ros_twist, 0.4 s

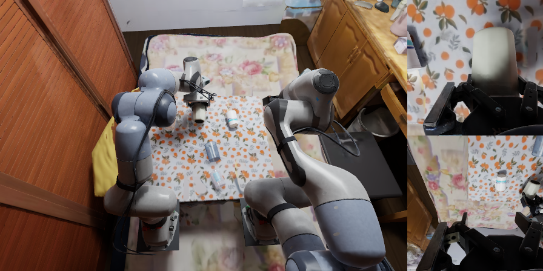R 355 -301 388, 49 2 -87, -3 100 0, 88. L 592 26 47, -18 -8 -98, 9 99 -10, 77. Camera -186 16 1102, 49 0 -87, -5 -100 -2

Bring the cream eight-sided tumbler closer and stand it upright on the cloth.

right_twist: {linear: {x: 0.000, y: 0.000, z: 0.000}, angular: {x: 0.00, y: 0.00, z: 0.00}}
right_gripper: {position: 0.088}
left_twist: {linear: {x: -0.043, y: -0.026, z: 0.095}, angular: {x: -0.48, y: -0.17, z: -0.54}}
left_gripper: {position: 0.037}
